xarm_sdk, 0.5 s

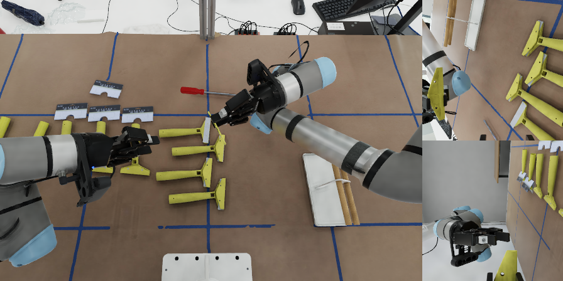R 446 -22 260, -40 91 -10, 1 -11 -99, 27. L 388 142 241, 32 -70 -64, -25 59 -77, 44. Camera 188 6 779, 36 -2 -93, -2 -100 2
right.set_servo_cartesian([446.1, -22.3, 260.0, -95.7, 2.2, 23.6])
right.set_gripper_position(265)
left.set_servo_cartesian([387.8, 141.9, 240.8, -129.7, 0.6, -156.3])
left.set_gripper_position(423)

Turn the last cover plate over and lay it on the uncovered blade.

right.set_servo_cartesian([457.2, -29.2, 180.6, -127.9, 8.2, 13.1])
right.set_gripper_position(0)
left.set_servo_cartesian([403.3, 286.8, 204.2, -176.8, 0.1, -155.7])
left.set_gripper_position(427)
